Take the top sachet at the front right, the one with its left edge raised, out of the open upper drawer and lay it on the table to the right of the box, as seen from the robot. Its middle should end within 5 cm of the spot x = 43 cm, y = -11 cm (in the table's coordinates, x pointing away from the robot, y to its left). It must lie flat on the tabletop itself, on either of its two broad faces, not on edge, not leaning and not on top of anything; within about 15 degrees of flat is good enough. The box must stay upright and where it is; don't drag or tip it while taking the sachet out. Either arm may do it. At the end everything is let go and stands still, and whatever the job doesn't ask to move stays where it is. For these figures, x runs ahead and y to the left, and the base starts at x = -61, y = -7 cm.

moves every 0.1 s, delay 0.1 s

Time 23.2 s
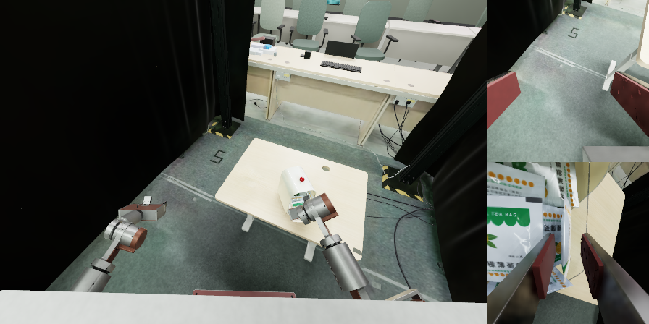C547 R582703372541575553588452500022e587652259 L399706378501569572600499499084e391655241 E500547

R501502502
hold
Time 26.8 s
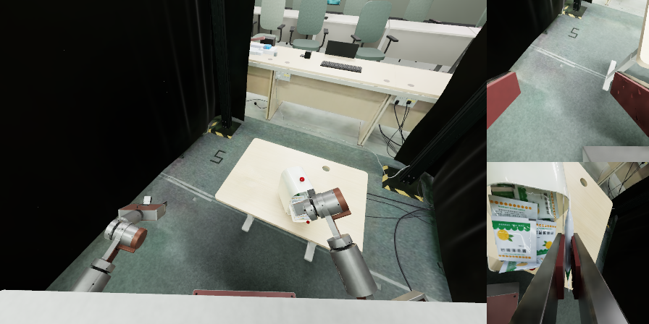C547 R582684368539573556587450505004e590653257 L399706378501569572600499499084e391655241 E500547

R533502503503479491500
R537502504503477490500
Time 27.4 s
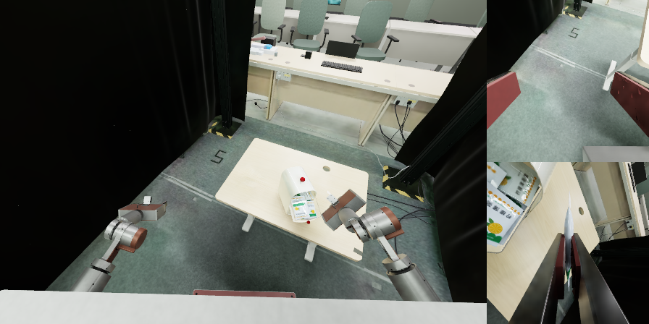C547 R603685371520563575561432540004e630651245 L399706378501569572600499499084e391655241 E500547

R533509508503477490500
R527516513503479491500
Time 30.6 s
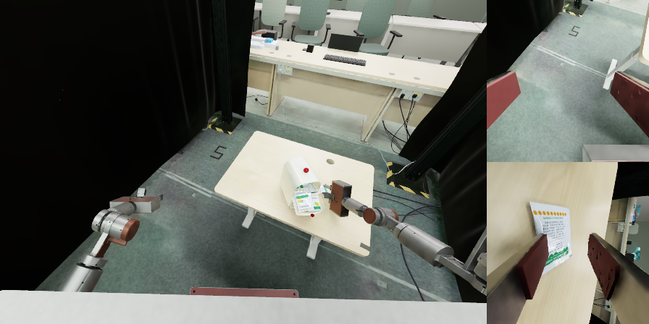C547 R610717407481556580500418557036e650632280 L399690377501570572600499499084e389655243 E500547

R502498493
R504495486e495518469
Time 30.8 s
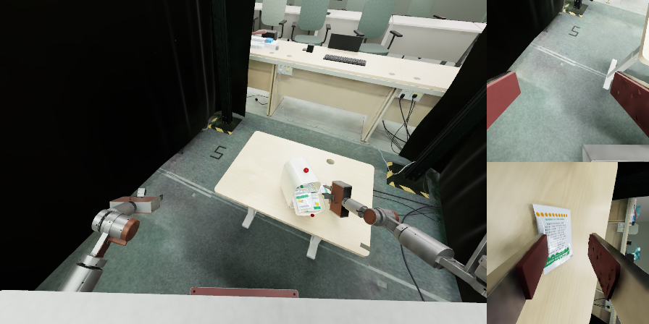C547 R610717406480556580500418557036e650633278 L399690377501570572600499499084e389655243 E500547

R505491481e497519462
R509484472
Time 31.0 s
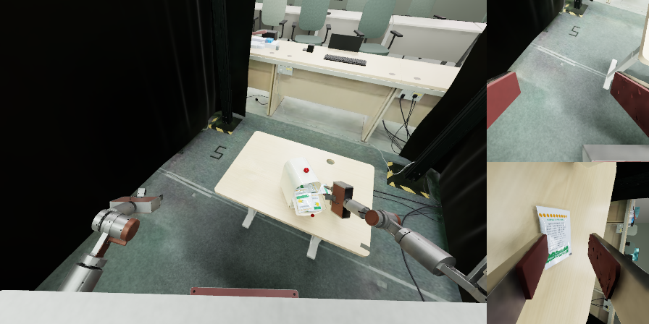C547 R610715403480556580499418557036e649637271 L399690377501570572600499499084e389655243 E500547

R511475468
R514474465
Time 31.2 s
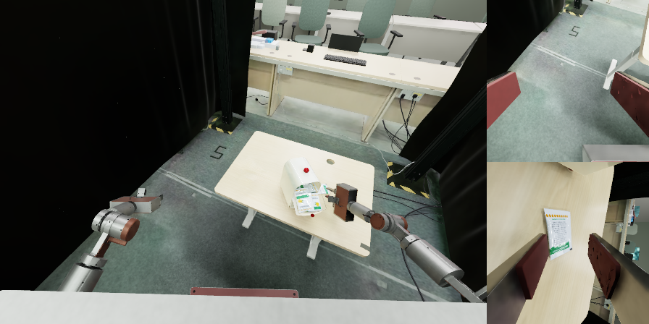C547 R611711397480556580500418557036e650639262 L399690377501570572600499499084e389655243 E500547

R513473466
R510481475
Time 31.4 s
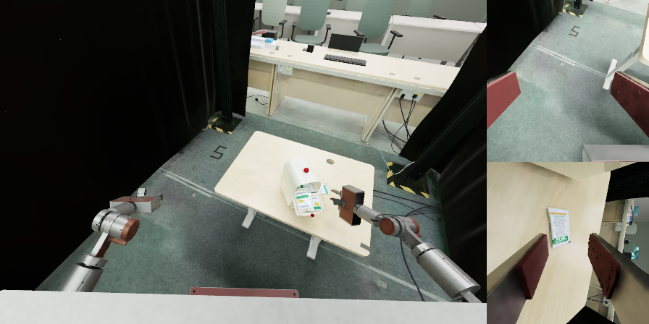C547 R613705390480556580500418557036e653640253 L399690377501570572600499499084e389655243 E500547

R507488483
R504495492
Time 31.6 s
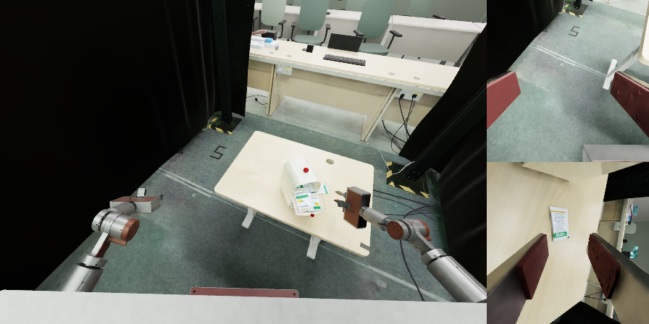C547 R615701385480556580500418557036e655639248 L399690377501570572600499499084e389655243 E500547

R503499498
hold
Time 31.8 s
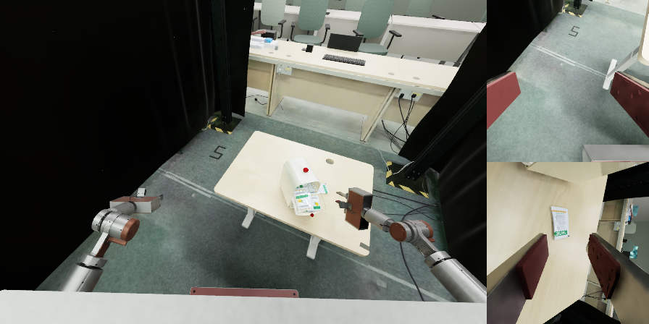C547 R615700384480556580500418557036e655639247 L399690377501570572600499499084e389655243 E500547

hold
hold
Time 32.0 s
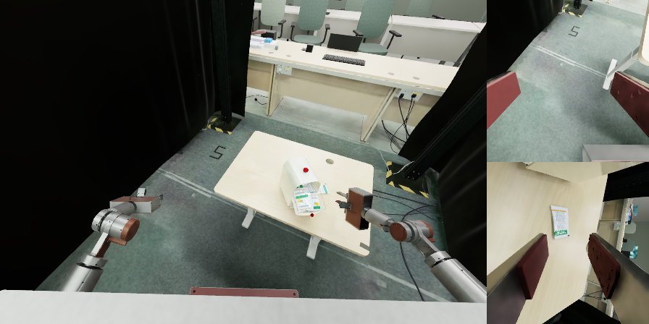C547 R615700384480556580500418557036e655639247 L399690377501570572600499499084e389655243 E500547

hold
hold
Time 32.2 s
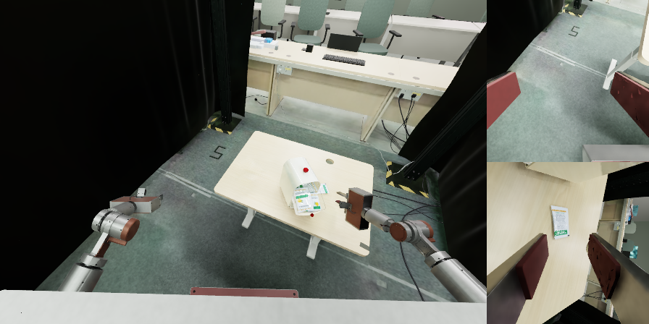C547 R615700384480556580500418557036e655639246 L399690377501570572600499499084e389655243 E500547

hold
hold
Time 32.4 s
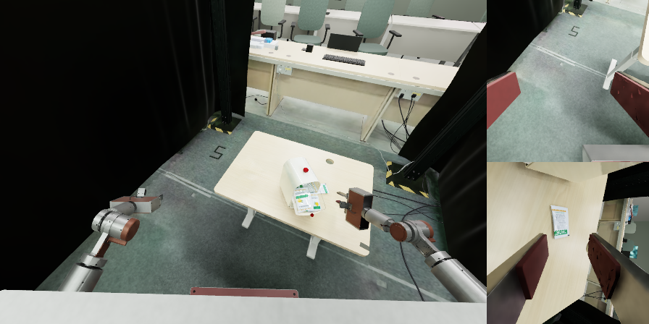C547 R615700384480556580500418557036e655639246 L399690377501570572600499499084e389655243 E500547

hold
hold
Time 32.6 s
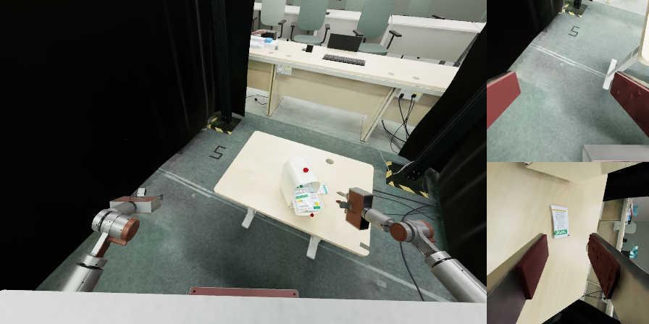C547 R615700384480556580500418557036e655639246 L399690377501570572600499499084e389655243 E500547

hold
hold
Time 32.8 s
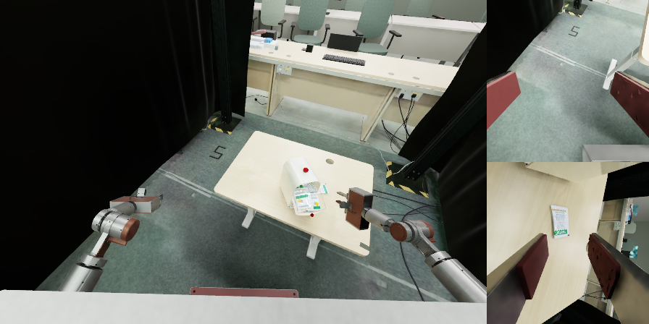C547 R615700384480556580500418557036e655639246 L399690377501570572600499499084e389655243 E500547

hold
hold
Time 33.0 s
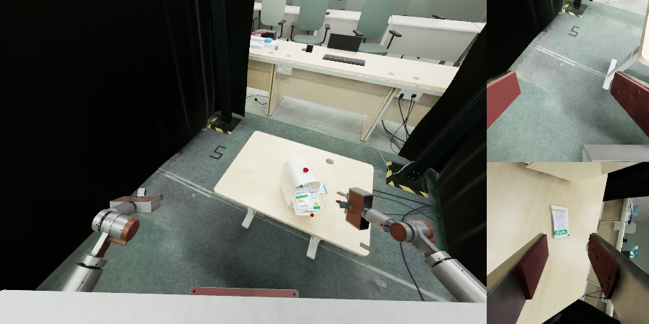C547 R615700384480556580500418557036e655639246 L399690377501570572600499499084e389655243 E500547

done
